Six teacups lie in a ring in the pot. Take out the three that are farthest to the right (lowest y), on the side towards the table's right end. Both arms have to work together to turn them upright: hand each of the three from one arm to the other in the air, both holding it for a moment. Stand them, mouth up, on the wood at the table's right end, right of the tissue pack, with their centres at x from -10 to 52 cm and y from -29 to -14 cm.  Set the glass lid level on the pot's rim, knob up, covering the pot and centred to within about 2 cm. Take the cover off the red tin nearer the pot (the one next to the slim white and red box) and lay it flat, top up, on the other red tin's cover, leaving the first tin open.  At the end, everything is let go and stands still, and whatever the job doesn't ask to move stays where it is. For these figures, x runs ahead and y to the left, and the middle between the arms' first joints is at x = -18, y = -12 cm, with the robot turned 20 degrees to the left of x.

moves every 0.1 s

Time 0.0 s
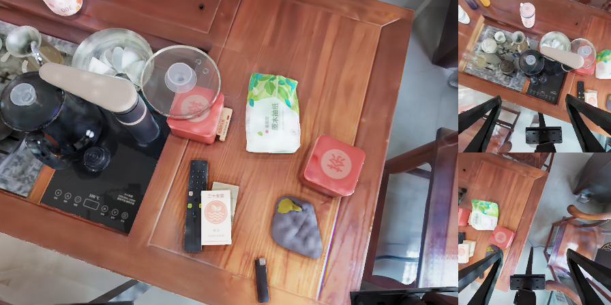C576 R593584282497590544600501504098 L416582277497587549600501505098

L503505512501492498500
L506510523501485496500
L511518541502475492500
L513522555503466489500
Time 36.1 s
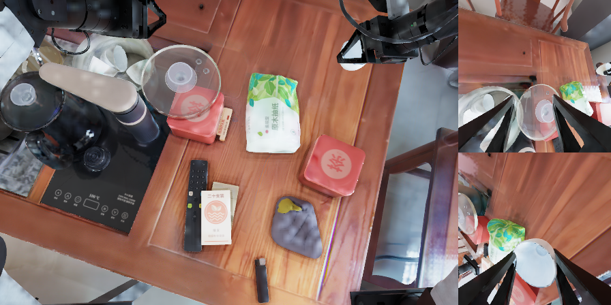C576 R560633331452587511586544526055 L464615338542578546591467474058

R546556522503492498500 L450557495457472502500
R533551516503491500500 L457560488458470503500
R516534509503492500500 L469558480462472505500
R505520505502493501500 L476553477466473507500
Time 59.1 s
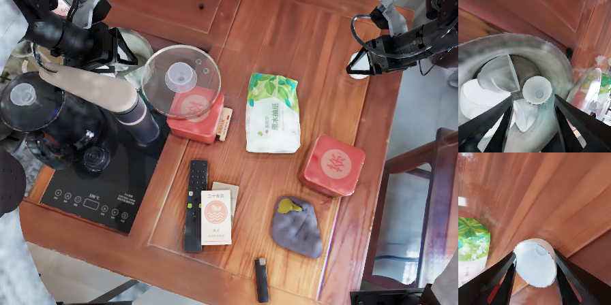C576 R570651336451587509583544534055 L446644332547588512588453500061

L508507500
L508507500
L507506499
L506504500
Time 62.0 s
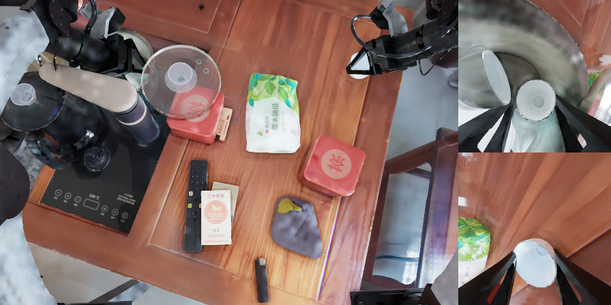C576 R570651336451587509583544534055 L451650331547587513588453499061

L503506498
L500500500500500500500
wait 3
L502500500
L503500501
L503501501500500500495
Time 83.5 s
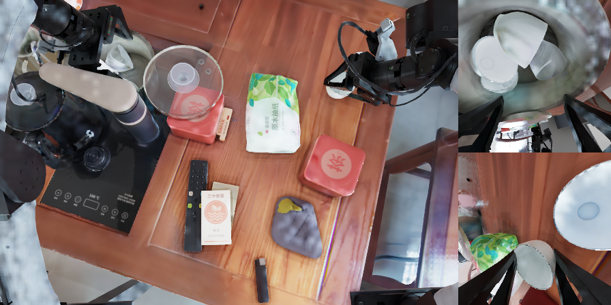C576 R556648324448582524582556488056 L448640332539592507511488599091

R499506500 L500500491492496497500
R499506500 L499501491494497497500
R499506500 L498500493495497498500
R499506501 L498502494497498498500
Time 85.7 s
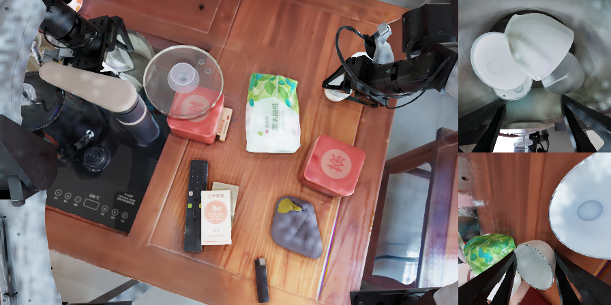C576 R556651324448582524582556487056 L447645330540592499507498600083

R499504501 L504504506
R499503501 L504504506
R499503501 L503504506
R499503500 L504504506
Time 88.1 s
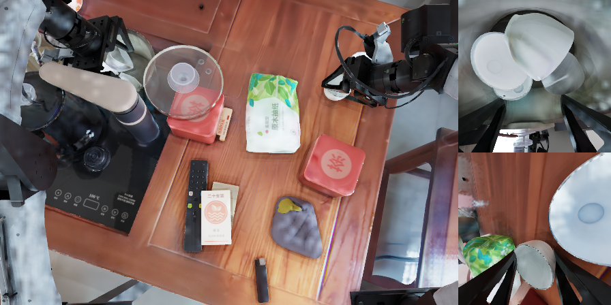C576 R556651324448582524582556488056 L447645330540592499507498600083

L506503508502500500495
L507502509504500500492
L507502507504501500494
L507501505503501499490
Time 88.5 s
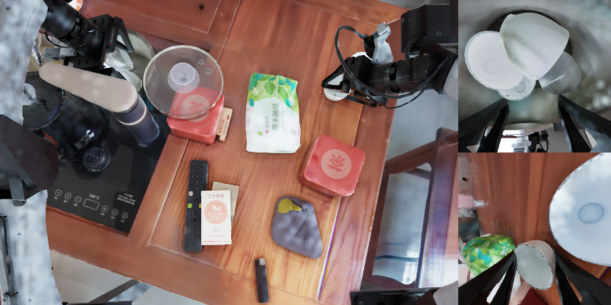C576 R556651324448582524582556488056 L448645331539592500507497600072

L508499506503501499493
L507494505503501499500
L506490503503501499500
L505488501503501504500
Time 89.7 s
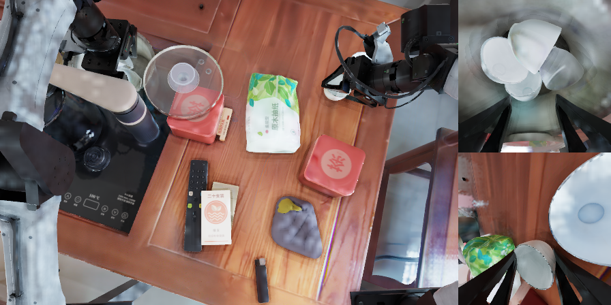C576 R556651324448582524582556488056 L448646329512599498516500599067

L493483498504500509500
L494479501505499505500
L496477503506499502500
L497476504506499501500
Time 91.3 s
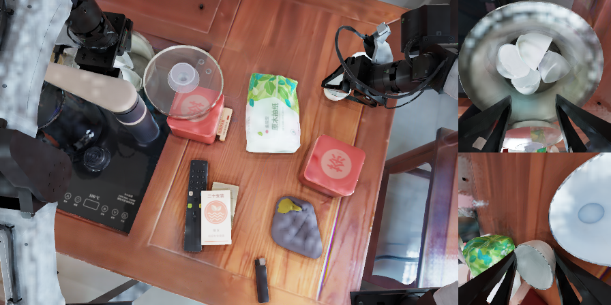C576 R556651324448582524582556488056 L447640329506600503516496599067

L500505499
L501505499
L500505499
L501505499
L500504499
L500504499
L500504499
L501502499
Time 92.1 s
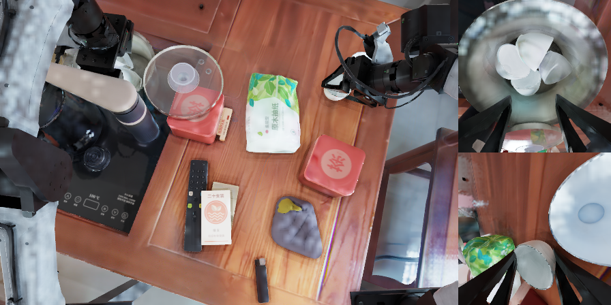C576 R556651324448582524582556488056 L447641329506600502516497599067

hold
hold
L500503498500504501500
L500505496499508502500
L499505495499511504495
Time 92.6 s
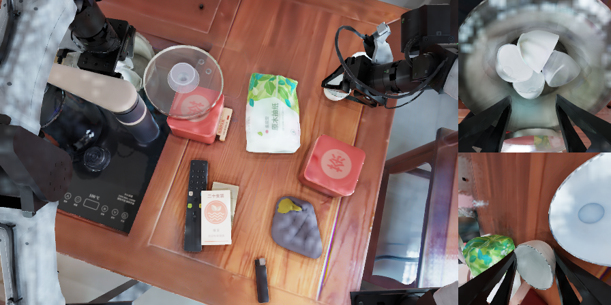C576 R556651324448582524582556488056 L447643328506600500519499598067

L499500498500513504495
L499501498499514505500
L499502496498514505500
L499503496498511505500
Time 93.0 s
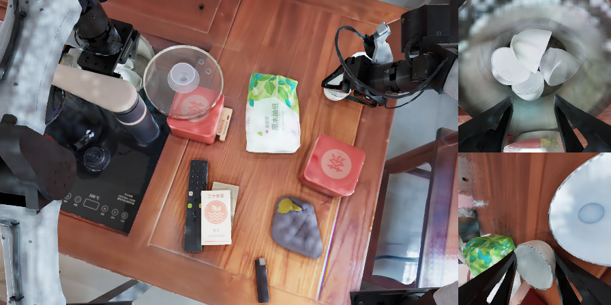C576 R556651324448582524582556488056 L447644327504600498532500595063

L498505494498507504500
L498505495499505504500
L498505495499503503500
L499500499501502502500
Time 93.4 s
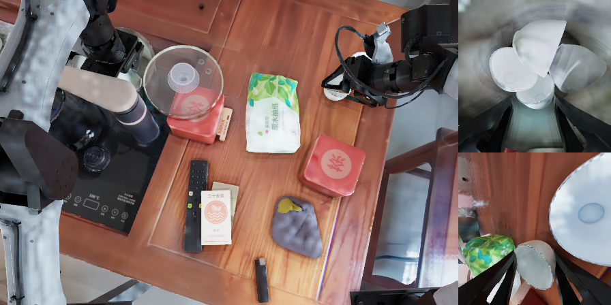C576 R556651324448582524582556488056 L447649325502600493536506593063

L500497502502501502500
L500496502502501502500
L500495502502501502500
L500495502502501502500
L500495502502501502500
L499495502
L499495502
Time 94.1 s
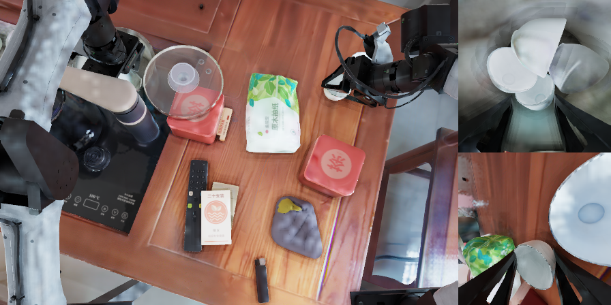C576 R556651324448582524582556488056 L447649325501600493537506593063

L499495502
L500495502
L500495502
L500495502
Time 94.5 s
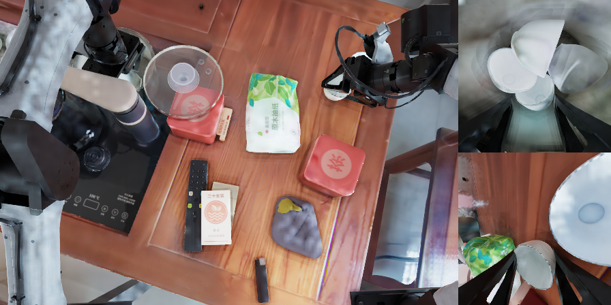C576 R556651324448582524582556488056 L447649325500600493537506593063

L500496501
L500496501
L500497501
L500497500
L500497500
L500497500
L500497500
L500497500
L500497500
L500498500
hold
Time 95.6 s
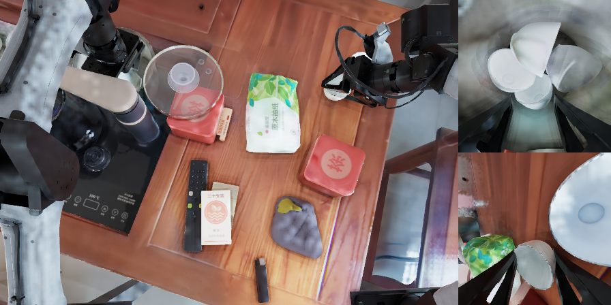C576 R556651324448582524582556488056 L447648325500600494537505593063

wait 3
L500503499
L499506499
L499506499
L499508501
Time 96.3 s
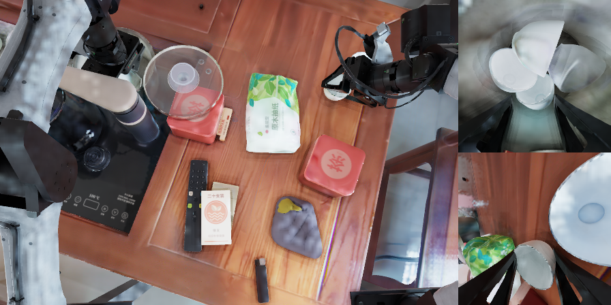C576 R556651324448582524582556488056 L446649325500600494537506593063

L498510502
L498511502
L497510502
L498507502
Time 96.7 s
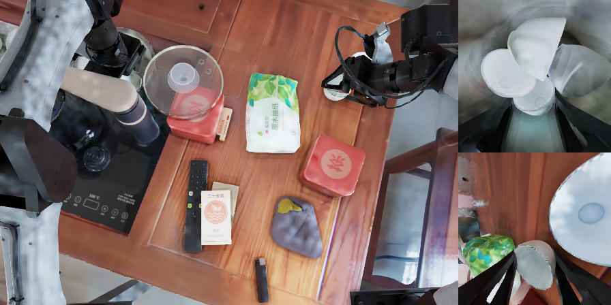C576 R556651324448582524582556488056 L447651325500600494538505592063

L499506501
L499505500
L499503500
L499503500
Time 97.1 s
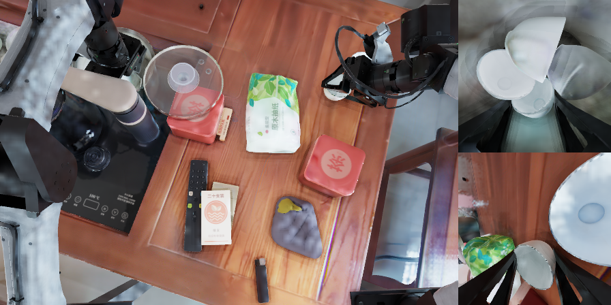C576 R556651324448582524582556488056 L447652325500600495538505592063

L499503500
L499503500
L499503500
L499502499
L499502500
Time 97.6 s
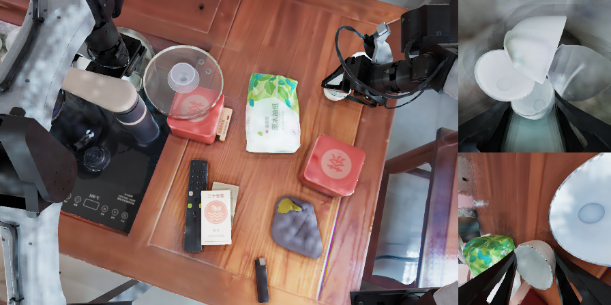C576 R556651324448582524582556488056 L447652325500600494538505592063

hold
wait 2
L497500501
L496501501
L495501502
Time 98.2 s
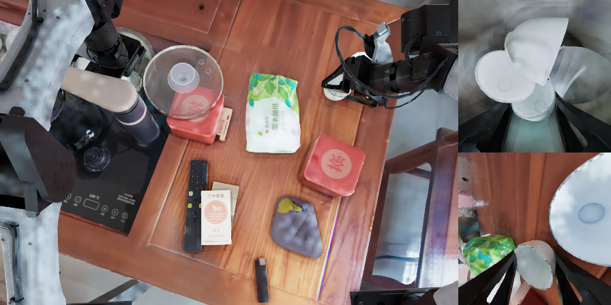C576 R556651324448582524582556488056 L446652325500600494538505592063

L495502502
L496502502
L497502502
L499502501500500500495
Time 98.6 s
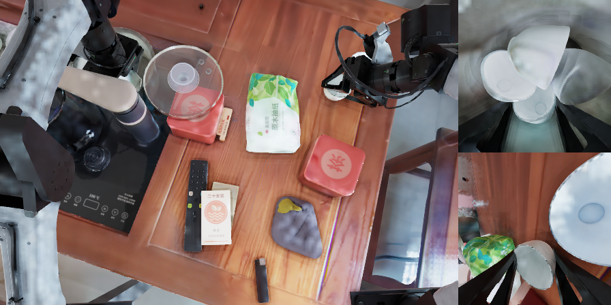C576 R556651324448582524582556488056 L445652325500600494538505592062

L499502501500500500495
L500502501500500500491
L500502501500500500491
L500502501500499500491
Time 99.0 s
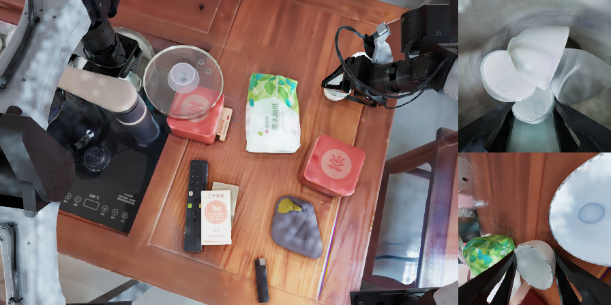C576 R556651324448582524582556488056 L445652325500600494538505592054

L500502501500499500491
L500502501500499500495
L500502501500500500495
L500501501500500500495
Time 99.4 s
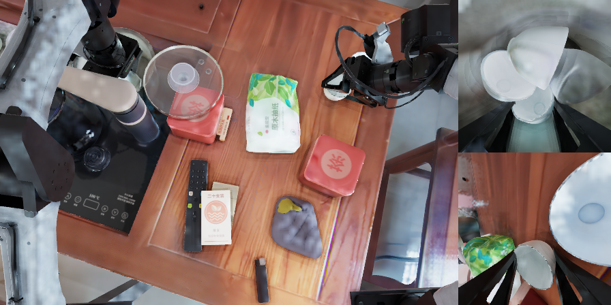C576 R556651324448582524582556488055 L445652326500600495538505592054

L500502500500500500506
L500502500
L500503499
L500503498
L500503498
L500503498
L499503498
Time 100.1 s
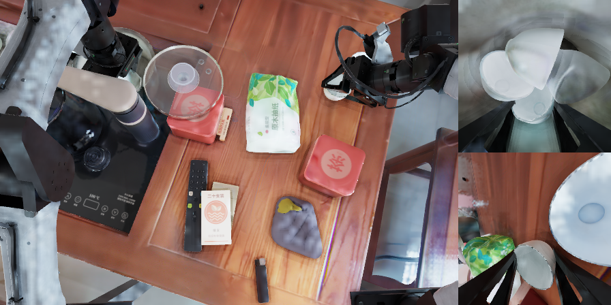C576 R556651324448582524582556488055 L445652326500600496538504592054

L500502498
L500501499
L500501499
L500501499
L500501499
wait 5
L502500498
L504498498
L506496497
L508494497
L508491498
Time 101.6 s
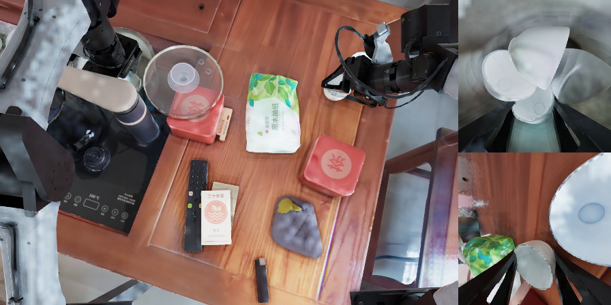C576 R556651324448582524582556488055 L445652325500600494538505592054

L507488500
L507490500
L506494499
L506497498
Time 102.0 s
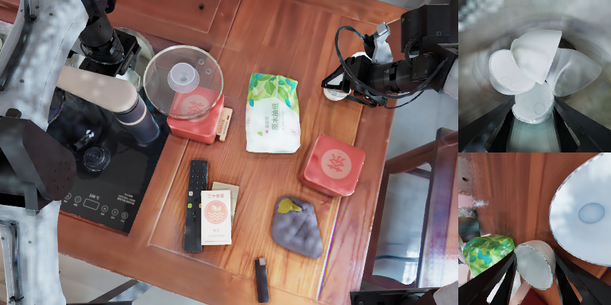C576 R556651324448582524582556488055 L445650326500600495538505593054

L506498498
L506498499
L506498500
L506498500
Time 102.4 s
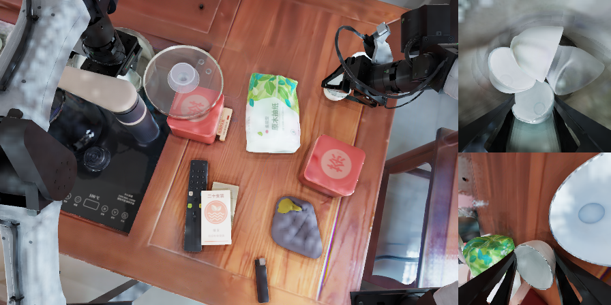C576 R556651324448582524582556488055 L446650325500600494538505592054

L504498500
L502498500
L500498501
L499498501
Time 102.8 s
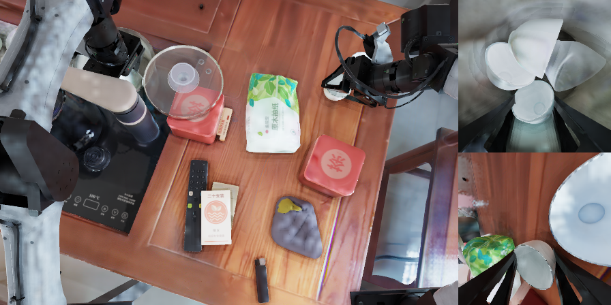C576 R556651324448582524582556488055 L447650325500600494538505592054

L499498501
L499498501
L499498501
L499498501
L500498501
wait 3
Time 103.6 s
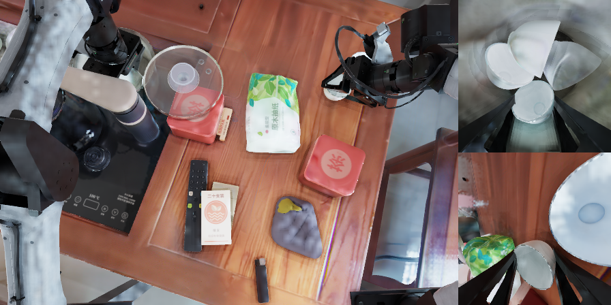C576 R556651324447582524582556488055 L447649326500600495538505593054

hold
hold
R501501499499500500514 L501491504504500499500
R501501499499500500512 L502483509508500499500
R504494497499500500507 L503474514513500498500
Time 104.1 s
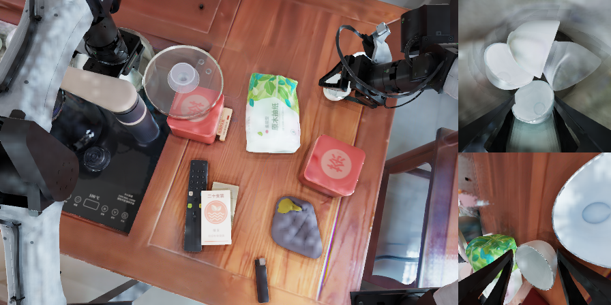C576 R555651324446581524581558488067 L447649326500600496538504593054

R510490495 L504465518516500498500
R512485493 L507457522520501498500
R515479492500499497500 L509454525522503498500
R514469489501495495500 L512456526522504500500
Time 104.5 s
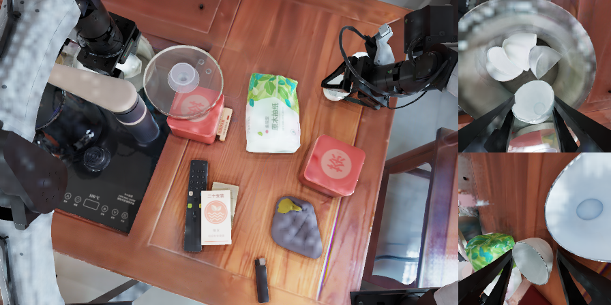C576 R557651323446581521581557486067 L448640330502599510538490592054

R512459488504491494500 L513458527522506501500
R506450489507487494500 L514457528524507502500
R502442493510484494500 L514453529526508503500
R492439494511482496500 L516446530529511504500
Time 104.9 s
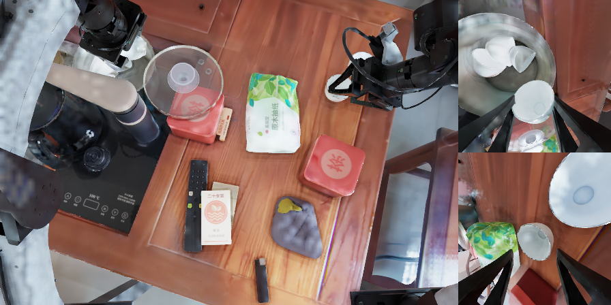C576 R559645319448584515584554493067 L452631336502597526544476587054

R483441492511480497500 L519441532533513505500
R476446488509479499500 L525438531538517507500
R470447486509479500500 L529436530542520509500
R467448487509479501500 L534437524545525512500
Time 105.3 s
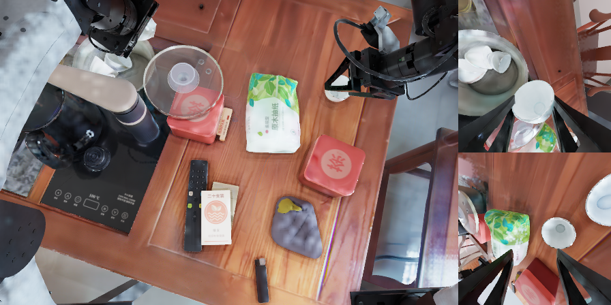C576 R552636316447585508585552510067 L460620339503587549559459569054

R466450487508480502500 L537438521548528514500
R464452487508480503500 L539448509547531517500
R463456487507481504500 L540453502547532519500
R462462486505481505500 L541462491545534521500
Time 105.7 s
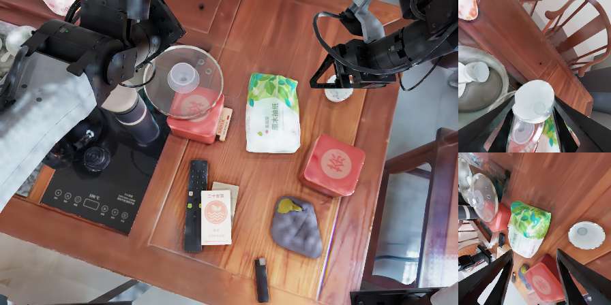C576 R542626314446584503581551528067 L472618334511570571583455532054

R462466486504481505500 L543466483544534522500
R461469486504481505500 L543472476542535523500
R461470485504481505500 L543475471541534523500
R461470485505481505500 L543477469540534523500
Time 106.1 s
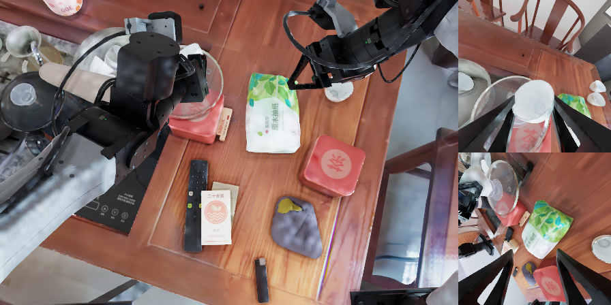C576 R530621312444583495574552542067 L484624321524557579596475488054

R461471486505481505500 L544479466539535522500
R466474486505482505500 L546477468538536521500
R470477487506484505500 L548476469538537520500
R474480487505485504500 L547469478537535517500
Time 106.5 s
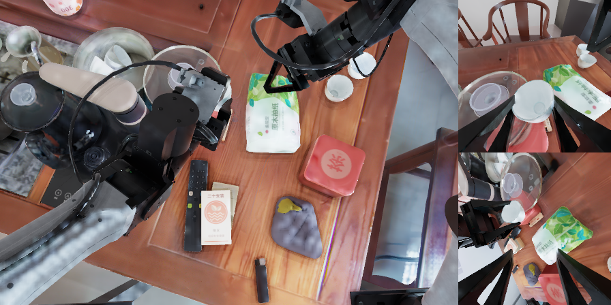C576 R520618309445582488566552555067 L496630308541548578587506451054

R475480489506486504500 L545466484535534514500
R481481492505489505500 L532466493528524507500
R489482491504492504500 L519473497521515502500
R496482493503495504500 L511480499514508499500
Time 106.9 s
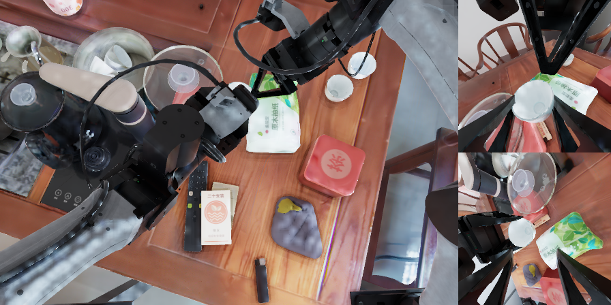C576 R515618308445582485561551561067 L504625306553539575573525436054

R497481495504497504500 L508484500511505498500
R496481497504497504500 L506486500509504497500
R496481497504497504500 L506487500508503497500
R496482497504498504500 L505488500507502496500
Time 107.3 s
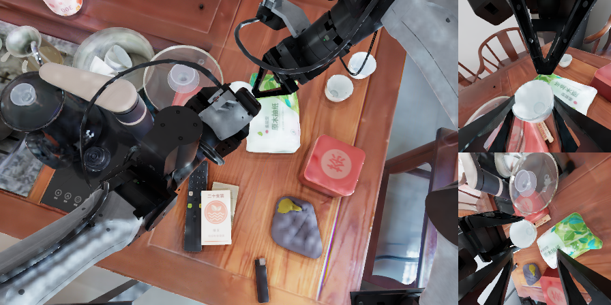C576 R515617308445582485559551562067 L505624305555536575570528435054

R497486497503498503500 L505488501505501496500
R498489497502499502500 L503490501504501497500
R499490497 L502491502503500497500
R499490498 L501495501
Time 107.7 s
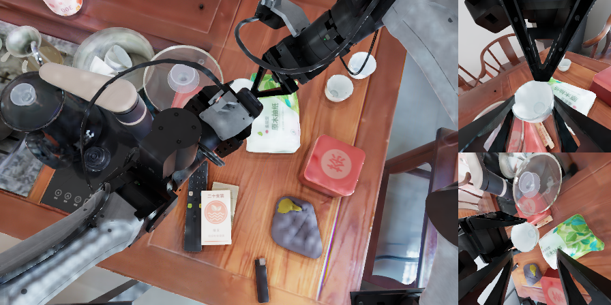C576 R514615307443581485558552563067 L506621305557532576570529435054

R500492499 L500498501
R500496500
L499502500
R500503501 L499503500
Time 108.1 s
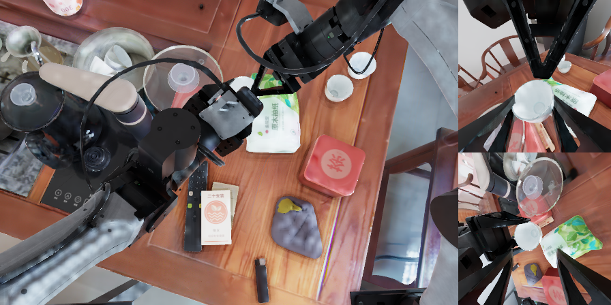C576 R514613307443581486557551564067 L506621306557531576571529435054

R500503501 L499502500
R500503501 L499502500
R500503501
R500503501
R500503501
R500503501
R500502501
R500502501
R500502501
R500502501
R493506499
R487509497
R481512495
R479513495
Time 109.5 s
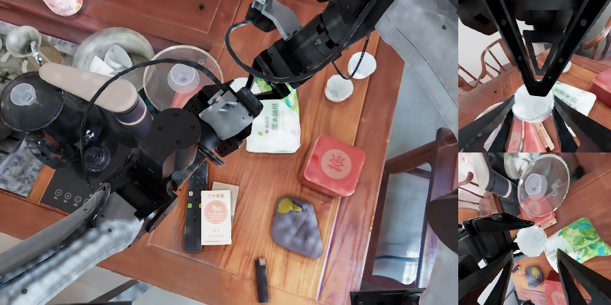C576 R510615305443581485556552565067 L506621306557531576571528435054

R481513498
R484514500
R487516501
R489516502502502499500
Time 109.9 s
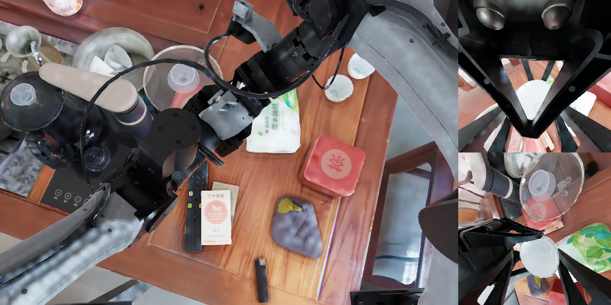C576 R504619303443580484556553564067 L506621305557531576571528435054

R494510503502502499500
R497505503
R500501504502502499495
R501501502502502499495
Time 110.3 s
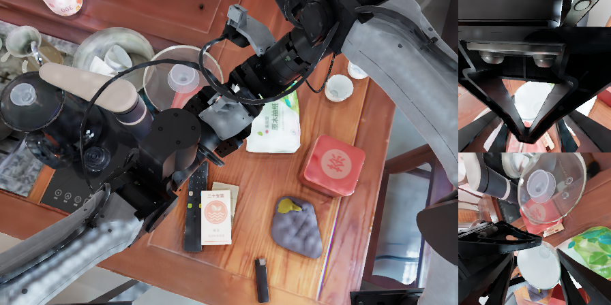C576 R503622304443581485556552564064 L506622305557532576571529435054

R501500501501501499491
R501499500501501499491
R501497501501501500491
R500496499500500501491
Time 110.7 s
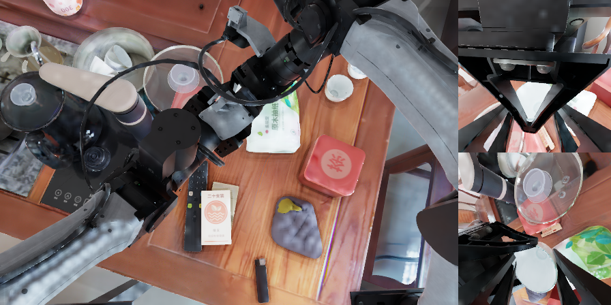C576 R503623304444582486558551564055 L506621306557531576571529435054

R500496499500500501491
R500496499500500501495
R500496499500500501495
R500496499500500501495
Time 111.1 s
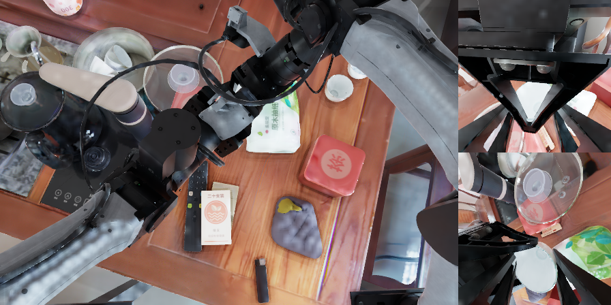C576 R503623304444582486558551564055 L506621306557531576571529435054

R500496499500500501506
R500496499
R500496499
R499497499
R499497499
R499497499
R499497499
R499497499
R499497499
R499498499
R499498499
R499498499
R499498499
R499498499
R499498499
R499498499
R499498499
R499498499
R499498499
R499498499
R499498499
R499498499
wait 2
